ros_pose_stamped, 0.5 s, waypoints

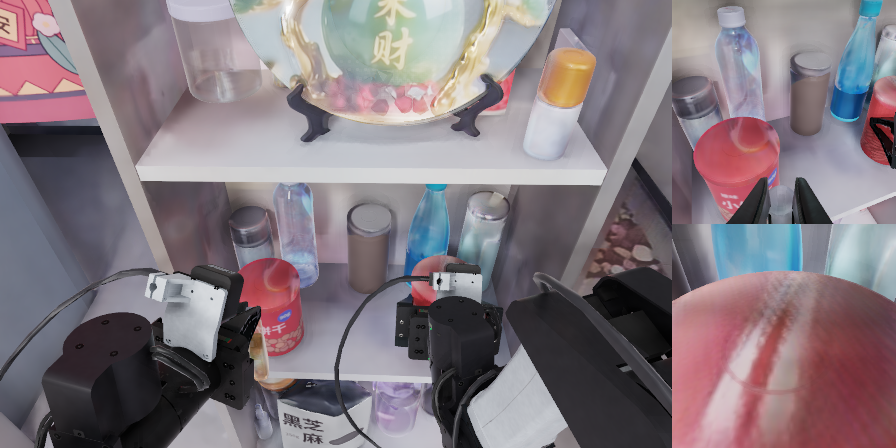R 486 -112 82, 94 -4 -33, -4 -100 1, 88. L 360 129 211, 91 -32 -27, -33 -94 0, 13. Camera 53 2 625, 74 6 -67, 6 -100 -3
right_pose: {position: {x: 0.4860, y: -0.1118, z: 0.0815}, orientation: {x: 0.815, y: -0.012, z: 0.579, w: 0.016}}
right_gripper: {position: 0.0882}
left_pose: {position: {x: 0.3602, y: 0.1287, z: 0.2112}, orientation: {x: 0.785, y: -0.135, z: 0.595, w: 0.102}}
left_gripper: {position: 0.0134}

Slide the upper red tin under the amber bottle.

right_pose: {position: {x: 0.4825, y: -0.1279, z: 0.0813}, orientation: {x: 0.808, y: -0.038, z: 0.587, w: 0.034}}
right_gripper: {position: 0.0781}
left_pose: {position: {x: 0.3602, y: 0.1287, z: 0.2112}, orientation: {x: 0.786, y: -0.135, z: 0.595, w: 0.102}}
left_gripper: {position: 0.0000}
